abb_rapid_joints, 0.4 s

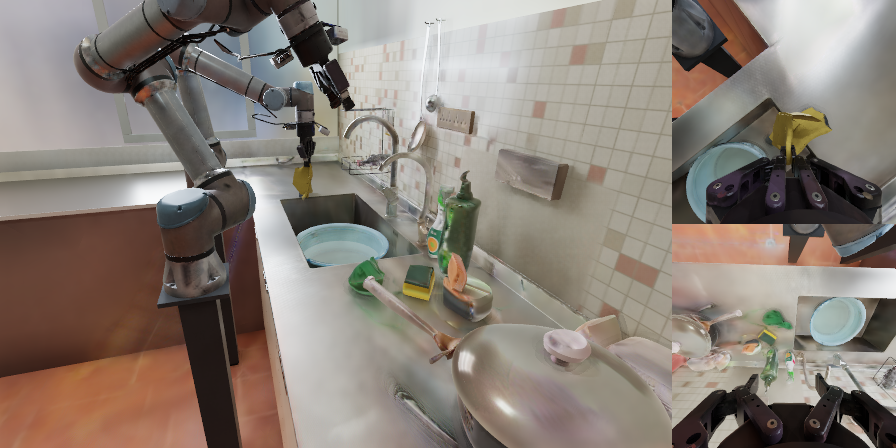R joints 46 -126 110 -95 -70 -41, 377 -338 635, 49 -1 -87, -2 100 -2, 88. L joints 77 -97 124 -117 -90 27, 422 323 361, 2 0 -100, 62 78 1, 9. Camera 130 -1134 701, 25 89 -38, 96 -28 0
T_ROB_R: MoveAbsJ [45.7,-126.4,110.1,-95.2,-70.5,-41.2], vmax, fine, tool0;
T_ROB_R: g_MoveTo 87.6;
T_ROB_L: MoveAbsJ [77.3,-97.3,123.6,-117.4,-89.7,26.7], vmax, fine, tool0;
T_ROB_L: g_MoveTo 9.3;

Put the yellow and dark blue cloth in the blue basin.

T_ROB_L: MoveAbsJ [54.2,-92.7,123.1,-124.2,-86.6,20.5], vmax, fine, tool0;
T_ROB_L: g_MoveTo 0.3;
